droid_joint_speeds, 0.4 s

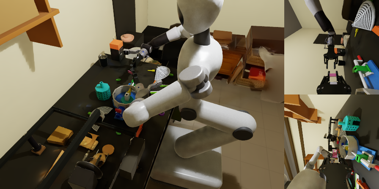R joints 57 60 -85 -70 117 49 54, 441 -165 180, 17 98 -9, 7 -11 -99, 32. L joints -62 26 115 -92 14 23 42, 416 -116 167, 58 -81 8, 0 -10 -100, 26. Camera 44 879 976, 21 -69 -69, -96 -29 0

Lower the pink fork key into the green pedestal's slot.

[-0.34, 0.26, -0.04, -0.38, 0.21, -0.54, 0.04, 0.54, -0.17, 0.11, -0.21, -0.37, -0.66, -0.06, -0.70, 1.00]
